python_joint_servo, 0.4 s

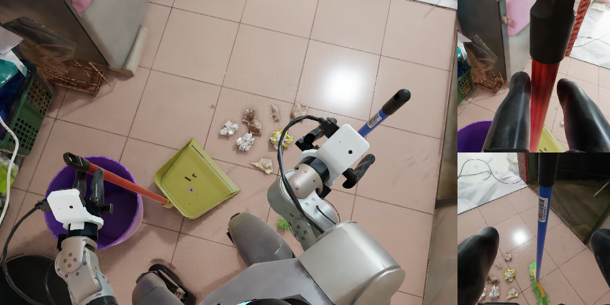R joints 29 1 -9 -48 32 21 -84, 93 -325 834, 1 -90 -44, -100 -2 0, 70. L joints -20 5 -5 44 -6 -11 -30, 372 48 751, 78 -57 -26, -57 -82 7, 20. Camera 87 -48 1473, 19 -17 -97, -66 -75 0
right.servo_j([0.505, 0.023, -0.150, -0.832, 0.562, 0.375, -1.461])
right.gripper.move(0.070)
left.servo_j([-0.349, 0.085, -0.081, 0.764, -0.097, -0.184, -0.527])
left.gripper.move(0.020)

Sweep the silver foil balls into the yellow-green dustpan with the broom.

right.servo_j([0.500, 0.083, -0.210, -0.807, 0.517, 0.364, -1.433])
right.gripper.move(0.071)
left.gripper.move(0.000)
